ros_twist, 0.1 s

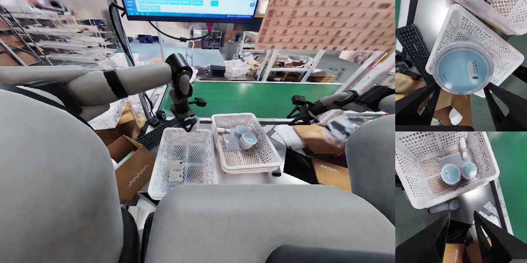R 494 -420 313, 26 39 -88, 94 -30 14, 47. L 446 117 322, 7 -4 -100, -86 -51 -4, 84. Base. Camera 64 62 678, 69 -1 -73, 0 -100 2

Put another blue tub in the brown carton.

right_twist: {linear: {x: 0.000, y: 0.000, z: 0.000}, angular: {x: 0.00, y: 0.00, z: 0.00}}
right_gripper: {position: 0.048}
left_twist: {linear: {x: -0.102, y: 0.278, z: 0.004}, angular: {x: 0.04, y: 0.12, z: 0.63}}
left_gripper: {position: 0.077}
cmd_vel: {linear: {x: 0.000, y: 0.000}, angular: {z: 0.00}}
